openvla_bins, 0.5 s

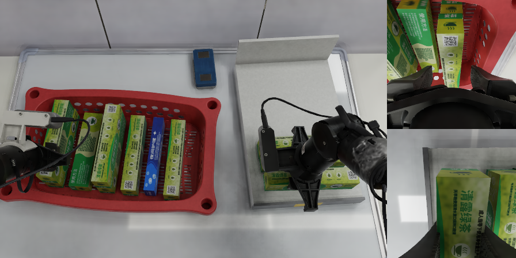R 202 102 787, -9 42 90, -3 -91 42, 26. L -313 45 793, 4 -9 100, -100 -7 4, 55. Camera 868, 0 -43 -90

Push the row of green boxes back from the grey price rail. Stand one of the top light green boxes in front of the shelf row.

128 128 128 128 129 129 24 128 128 128 128 128 128 141
